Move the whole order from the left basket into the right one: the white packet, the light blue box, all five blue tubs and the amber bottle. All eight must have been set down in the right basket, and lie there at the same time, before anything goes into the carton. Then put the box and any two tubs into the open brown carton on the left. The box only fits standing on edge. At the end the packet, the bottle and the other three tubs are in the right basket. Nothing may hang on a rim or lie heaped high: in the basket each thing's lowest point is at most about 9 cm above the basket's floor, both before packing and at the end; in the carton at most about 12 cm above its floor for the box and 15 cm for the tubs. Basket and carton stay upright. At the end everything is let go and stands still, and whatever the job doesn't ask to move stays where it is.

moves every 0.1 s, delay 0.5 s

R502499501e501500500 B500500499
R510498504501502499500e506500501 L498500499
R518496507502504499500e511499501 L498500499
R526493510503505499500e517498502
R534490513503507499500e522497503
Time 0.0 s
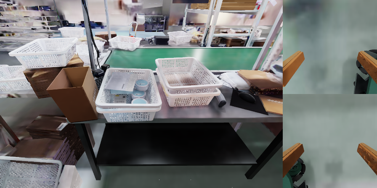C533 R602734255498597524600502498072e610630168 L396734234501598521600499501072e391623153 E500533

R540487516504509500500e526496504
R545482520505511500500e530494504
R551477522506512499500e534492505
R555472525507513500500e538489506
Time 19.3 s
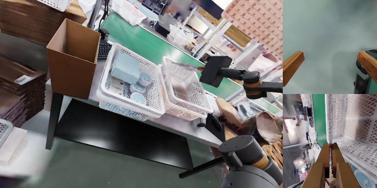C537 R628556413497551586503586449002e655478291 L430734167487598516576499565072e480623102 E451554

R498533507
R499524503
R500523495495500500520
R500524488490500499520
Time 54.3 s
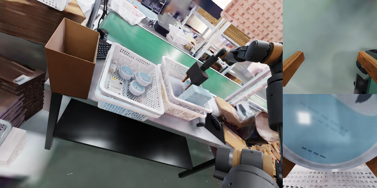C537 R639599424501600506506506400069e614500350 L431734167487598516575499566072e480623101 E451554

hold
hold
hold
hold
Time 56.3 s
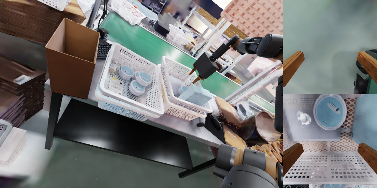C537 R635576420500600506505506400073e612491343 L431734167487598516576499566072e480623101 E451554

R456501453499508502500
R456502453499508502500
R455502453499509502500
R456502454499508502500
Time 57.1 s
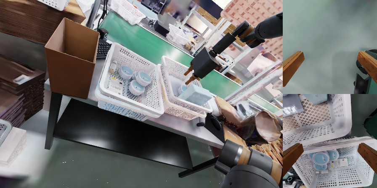C537 R601567384496600504480503402073e588468310 L431734167487598516575499566072e480623101 E451554

R499517497
R500503499
hold
hold
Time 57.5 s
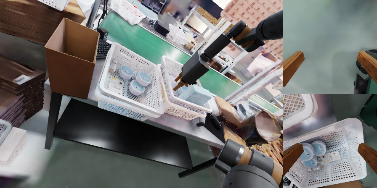C537 R583572366494600504469502405073e576465295 L431734167487598516575499566072e480623101 E451554

hold
B505499500
B510498500
B514496500
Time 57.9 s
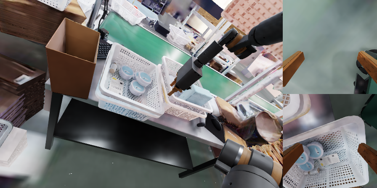C537 R582577365495600504468502405073e574466296 L431734167487598516575499566072e480623102 E451554

B518495500
B519495500
B519495500
B519495500
B519495500
B518495500
B519495500
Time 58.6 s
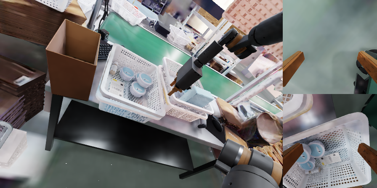C538 R578574365495600504467502406073e569463296 L425731168487598516576499565072e473620103 E451554

B518495500
B519495500
B519495500
B519495500
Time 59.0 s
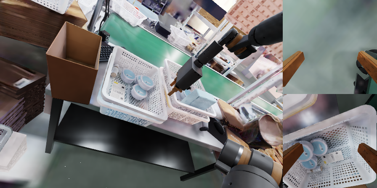C538 R577577366495600504467502406073e569466297 L424734169487598516576499565072e473623104 E451554

B519495500
B519495500
B519495500
B519495499
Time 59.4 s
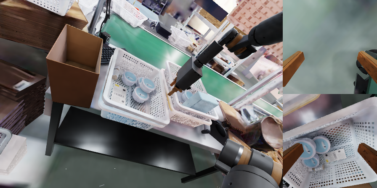C537 R577578368495600504468502405073e570466299 L426734170487598516575499566072e475623105 E451554

B519495499
B518495500
B518495500
B518495500
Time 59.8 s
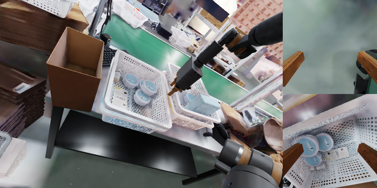C537 R579575365495600504468502405073e571463296 L427731168487598516576499565072e476620102 E451554

B519495500
B519495500
B519495500
B519495500
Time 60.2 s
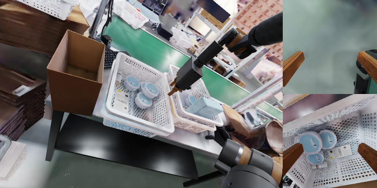C537 R578573367495600504468502405073e570461298 L427729168487598516575499566072e477618104 E451554

B519495500
B519495500
B519495500
B518495499
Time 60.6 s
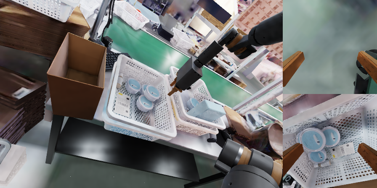C537 R575575367495600504468502405073e568464298 L424732169487598516576499566072e473621104 E451554

B518495500
B518495500
B519495500
B519495500
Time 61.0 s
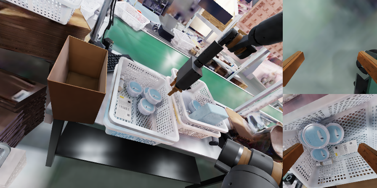C537 R580577364495600504468502405073e572466295 L427733166487598516576499565072e477622101 E451554

B519495499
B519495500
B519495500
B519495500
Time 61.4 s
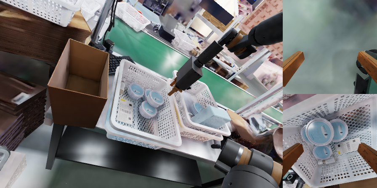C537 R582573363495600504468502405073e574462294 L430730164487598516575499566072e480619099 E451554

B519495500
B519495499
B514497500
B509498500
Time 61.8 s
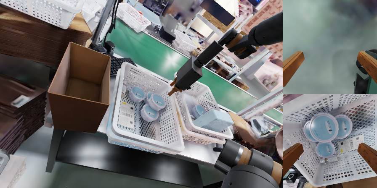C537 R581574362495600504468502405073e573462293 L430730164487598516575499566072e479619099 E451554

hold
hold
hold
hold
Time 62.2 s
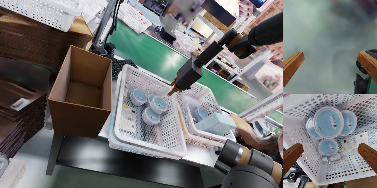C537 R577578370495600504469502405073e570466301 L427734171487598516575499566072e477623106 E451554

R495515502
R490530503499500501500
R488540502
R486545503499499500500
R490540501
R496534500
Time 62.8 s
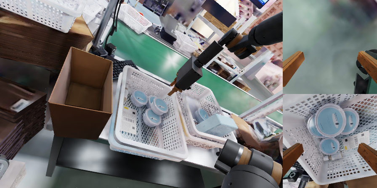C537 R577579371495600505469503405073e570467302 L428734170487598516575499566072e477623106 E451554

R501527499
R504523497
R508514496
R511506495
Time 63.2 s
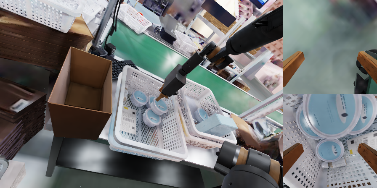C537 R571595372494600504470502405073e568471312 L428734170487598516575499566072e477623106 E451554

R507502497
hold
R500500500500500500486
R500500500500500500486
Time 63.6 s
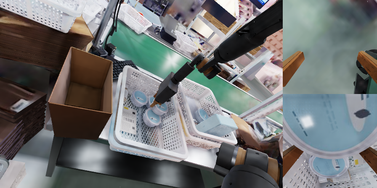C537 R572606372494600503470501405073e569474321 L428734170487598516575499566072e477623106 E451554

R500499500500500500488
R500499500500500500488
R500500500500500500488
hold
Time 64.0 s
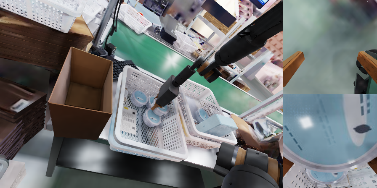C537 R574608371494600503470501405073e571474322 L428734170487598516575499566072e477623106 E451554

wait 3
R498482499
R496465498
R496449501
R496438501
R515447514502495499490
R535460527502491498490
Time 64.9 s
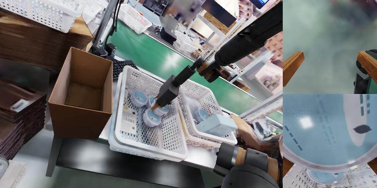C537 R574607370494600502470500405072e570474320 L428734170487598516575499566072e477623106 E451554

R546479533502491498490
R552496536502491498490
R554500537501491498490
R555501536501490498490
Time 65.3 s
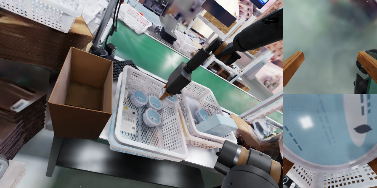C537 R574585371494600502472500404072e569469308 L428734170487598516575499566072e477623106 E451554

R554502537501490498490
R554503537501490498490
R548519533501491498490
R541534529501493498490
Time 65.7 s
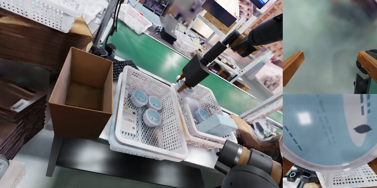C537 R594577385497600504487504401072e581468315 L427734170487598516575499566072e477623106 E451554

R523548516
R507557506
R501544501
R501529500
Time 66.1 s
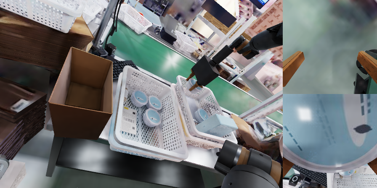C537 R617579402500600506503506400072e596474330 L427734170487598516575499566072e477623106 E451554

R500520501
R500517501
R500510500500500501514
R499502499
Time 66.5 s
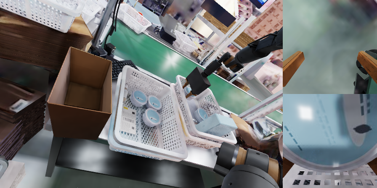C537 R627598403501600506507506400072e604482337 L428733166487598516575499566072e477622101 E451554

Re495501501
Re495501501
hold
hold
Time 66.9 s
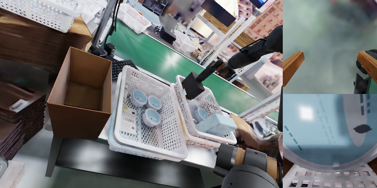C537 R627606404501600506507506400072e605486341 L428733166487598516575499566072e477622101 E451554

hold
hold
hold
hold
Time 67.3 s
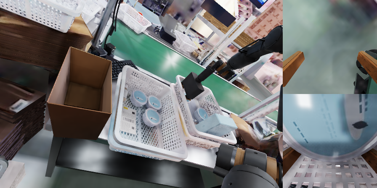C537 R626606404500600507508507401074e605487341 L428733166487598516575499566072e477622101 E451554

R496490499
R492479498
R494459498
R498443498
R484445492
R469452486
R455471481500501501500
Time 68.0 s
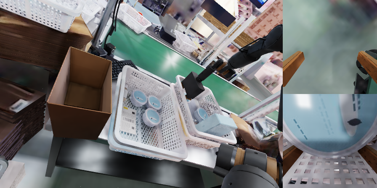C537 R625604404500600506507506400074e604485340 L428733166487598516575499566072e477622101 E451554

R445490478499501502500
R441499476
R441501477499500501500
R441502476
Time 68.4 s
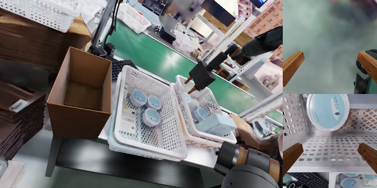C537 R620582401500600506507506400074e598476330 L428733166487598516575499566072e477622101 E451554

R442503476499500502500
R441502476
R442502476499500501500
R442507476499499502500
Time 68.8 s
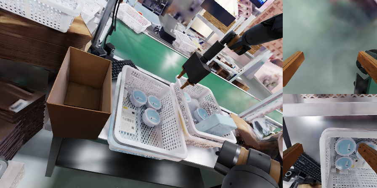C537 R596577391498600505505505400074e585470319 L428733166487598516575499566072e477622101 E451554

R443511477
R464519486
R487526495
R496516498
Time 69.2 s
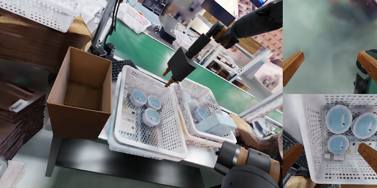C537 R571578380495600503504504400074e571470310 L428733166487598516575499566072e477622101 E451554

R499503499
hold
hold
R495514500500501501500
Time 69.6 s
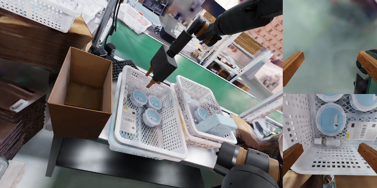C537 R551585373494600503506503400074e561472304 L428733166487598516575499566072e477622101 E451554

R491528501
R489536500500501500500
R488540501
R493537500
R498532499
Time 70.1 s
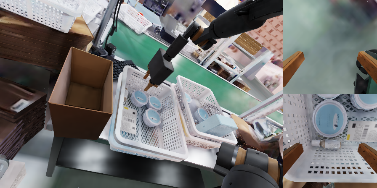C537 R550590377494600503505503400074e559475311 L428734170487598516575499566072e477623106 E451554

R502524499
R505519499
R509511500
R512505500
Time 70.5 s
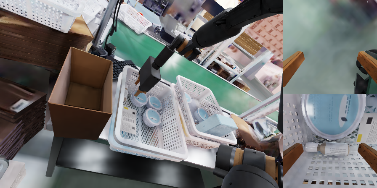C537 R545605378493600504504504400074e555480318 L428734170487598516575499566072e477623106 E451554

R507501501
R501500500
R500500499500501500486
R500500500500501500486
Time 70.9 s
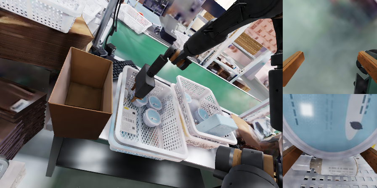C537 R547615378494600503504504400074e555484325 L428734170487598516575499566072e477623106 E451554

R500500500500500500487
R500500500500500500488
R500500500500500500488
hold
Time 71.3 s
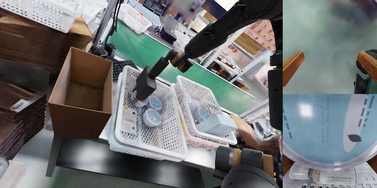C537 R549616378494600503504503400073e556484327 L428734170487598516575499566072e477623106 E451554

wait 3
R498482498
R497465496
R495449496
R494438494
R501436499
